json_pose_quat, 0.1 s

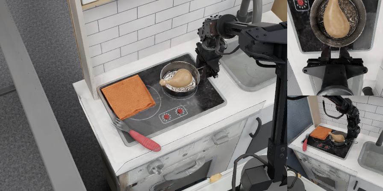R 329 -57 38, 0 0 -100, 100 -2 0, 23. Camera -158 331 766, 53 -24 -81, -41 -91 0
{"arm": {"position": [0.329, -0.057, 0.038], "rotation": [0.002, 0.713, 0.701, 0.000], "gripper": 0.023}}

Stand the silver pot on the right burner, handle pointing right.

{"arm": {"position": [0.328, -0.055, 0.031], "rotation": [-0.006, 0.713, 0.701, 0.001], "gripper": 0.042}}
